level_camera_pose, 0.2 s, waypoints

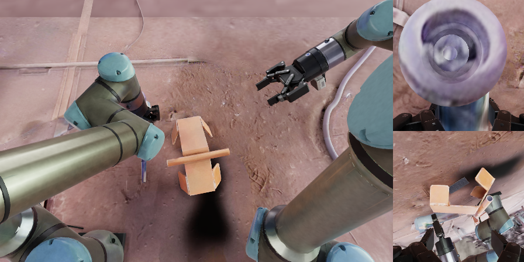R 191 568 365, -82 44 -37, 19 -40 -90, 80. L -194 725 343, 0 100 0, 98 0 19, 66. Camera 766, -1 92 40, 100 1 0
R548642341418544463519460410080 L451681336500600500598500519066

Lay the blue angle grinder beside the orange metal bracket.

L451682336500600500598500519050
